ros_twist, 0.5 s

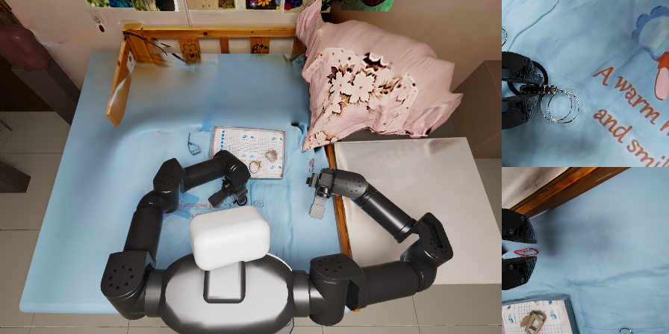R 422 -317 200, 34 -3 -94, 26 96 6, 16. L 404 5 36, 0 0 -100, 77 64 0, 12. Camera -1 -46 1320, 40 -1 -91, 0 -100 1

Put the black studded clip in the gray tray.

right_twist: {linear: {x: 0.000, y: 0.000, z: 0.000}, angular: {x: 0.00, y: 0.00, z: 0.00}}
right_gripper: {position: 0.017}
left_twist: {linear: {x: 0.001, y: -0.017, z: 0.015}, angular: {x: 0.00, y: 0.00, z: 0.00}}
left_gripper: {position: 0.007}
